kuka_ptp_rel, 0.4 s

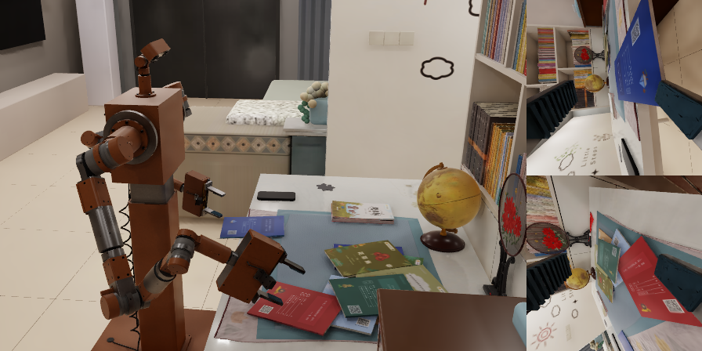R joints 116 -62 -52 -99 53 97 52, 516 -539 161, 79 29 -54, -51 -18 -84, 88. L joints -18 -94 125 -133 48 -11 80, 199 166 60, 89 -42 -17, -15 8 -98, 83. Torso joints 65. Base. Head 0 52. Camera 603 -1717 877, -12 93 -34, 99 13 0

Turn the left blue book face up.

L: PTP_REL {A1 -0.01, A2 -3.76, A3 -3.13, A4 5.08, A5 -1.77, A6 -5.40, A7 1.62}
L: GRIP(81.8)
